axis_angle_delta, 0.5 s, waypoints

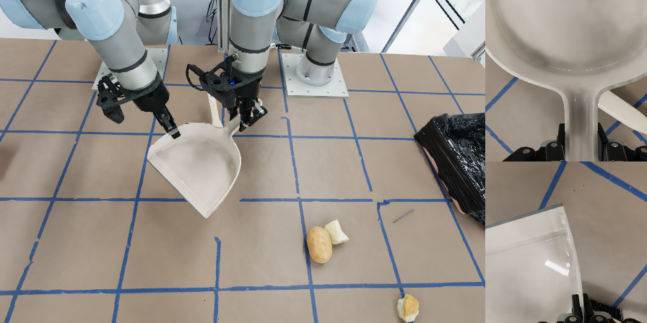R 443 -119 187, 5 22 -97, -86 -48 -16, 5. L 427 42 213, 8 -6 -100, -70 -71 -1, 31. Camera 818 18 705, -49 6 -87, 2 100 6

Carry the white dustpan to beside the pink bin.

right position: 0.0 0.0 0.0; rotation: 0.44 -0.64 0.63 0.1; gripper: 0.5
left position: -0.1 0.0 -0.2; gripper: 0.0
